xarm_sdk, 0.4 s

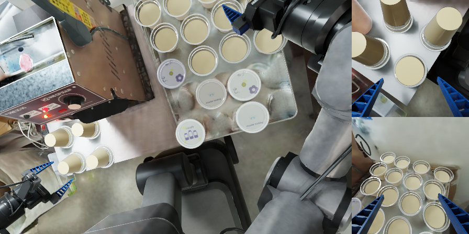R 441 -412 255, 75 31 -59, 37 -93 -2, 101. L 156 365 79, 30 -43 -85, -82 -57 0, 101. Camera 227 -278 719, 0 21 -98, -30 -93 -20
right.set_servo_cartesian([441.2, -411.7, 255.3, -177.7, -54.1, 19.9])
right.set_gripper_position(850)
left.set_servo_cartesian([155.6, 364.9, 78.6, -179.9, -31.4, -55.0])
left.set_gripper_position(850)

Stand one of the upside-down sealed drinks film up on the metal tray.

left.set_servo_cartesian([168.7, 346.3, 45.5, -180.0, -31.7, -54.9])
